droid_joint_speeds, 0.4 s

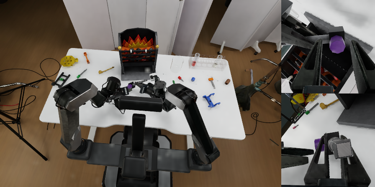R joints 40 140 -48 -81 17 37, 384 42 76, 54 82 -18, 58 -52 -63, 17. L joints -34 112 -32 -41 -5 137, 333 98 70, 62 -49 -62, 9 82 -56, 39. Camera -163 -15 902, 50 3 -87, 8 -100 1

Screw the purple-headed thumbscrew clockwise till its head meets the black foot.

[-0.10, -0.12, -0.13, 0.44, 0.30, -0.38, 1.00, 0.13, -0.08, -0.41, 0.73, -0.23, -0.50, 0.49]
